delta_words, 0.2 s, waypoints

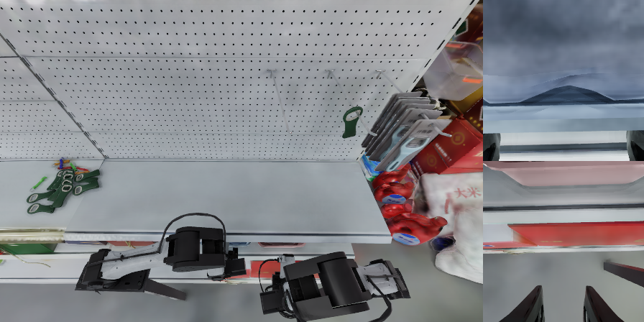R 160 896 127, 2 87 49, 100 -1 -2, 30. L -85 969 243, 0 77 63, 100 1 -1, 87. Camera 726, 0 79 62, 100 0 0

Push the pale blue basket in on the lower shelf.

R right 0 tipaway 0 open 1 L left 1 up 1 near 19 tipnear 2 open 1
